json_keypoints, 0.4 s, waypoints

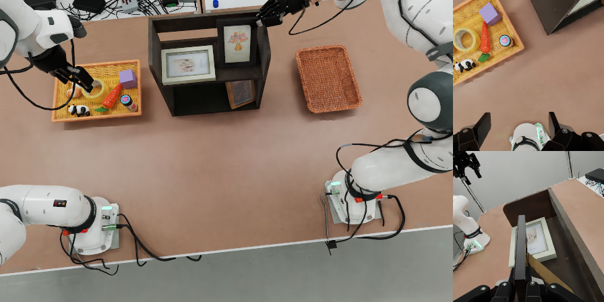R 499 -162 419, -11 88 -46, 94 -5 -34, 14. L 295 362 474, 0 -1 -100, -47 -88 0, 75. Camera -145 -13 1113, 30 -2 -95, -11 -99 -1
{"right": {"points": [512.7, -267.9, 474.4, 482.7, -161.5, 424.7, 515.1, -163.4, 413.1]}, "left": {"points": [294.7, 362.5, 594.2, 273.0, 320.0, 474.4, 317.3, 403.6, 474.1]}}

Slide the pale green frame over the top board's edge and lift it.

{"right": {"points": [512.8, -268.7, 474.6, 469.0, -161.9, 429.4, 527.8, -164.9, 408.4]}, "left": {"points": [297.2, 346.6, 587.4, 270.6, 316.1, 465.0, 323.6, 394.0, 470.4]}}
